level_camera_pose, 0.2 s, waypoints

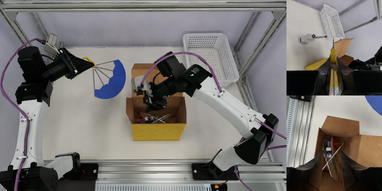R 5 681 361, -75 66 -11, -17 -3 98, 33. L -203 577 483, 64 20 74, 56 -79 -26, 8. Camera 954, -1 86 51, 100 1 0
R501670340425566489483497598033 L449644371564520574556421474008

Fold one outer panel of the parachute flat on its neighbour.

R496659340421559515493466594033 L452633376560521577534406499000
